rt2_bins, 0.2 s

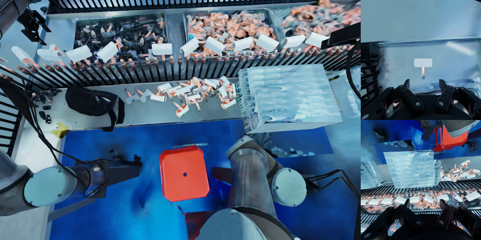R 375 -452 428, 46 -1 -89, 0 100 -1, 88. L 726 704 100, 0 0 -100, 100 1 0, 87. Camera 68 -26 730, 30 -1 -96, 1 -100 1

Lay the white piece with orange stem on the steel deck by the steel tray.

0 128 128 128 128 128 128 0 128 128 127 128 128 128 0
